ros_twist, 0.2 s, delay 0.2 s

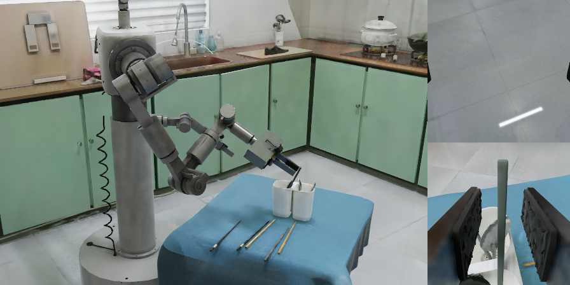R 539 -386 207, 65 -60 -48, -73 -66 -18, 26. L 565 427 -18, 75 2 -66, -1 -100 -4, 94. Base. Camera -249 -1911 930, 28 90 -34, 95 -30 0

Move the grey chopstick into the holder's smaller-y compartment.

right_twist: {linear: {x: 0.035, y: -0.028, z: -0.021}, angular: {x: 0.00, y: 0.00, z: 0.00}}
right_gripper: {position: 0.026}
left_twist: {linear: {x: 0.000, y: 0.000, z: 0.000}, angular: {x: 0.00, y: 0.00, z: 0.00}}
left_gripper: {position: 0.094}
cmd_vel: {linear: {x: 0.000, y: 0.000}, angular: {z: 0.00}}
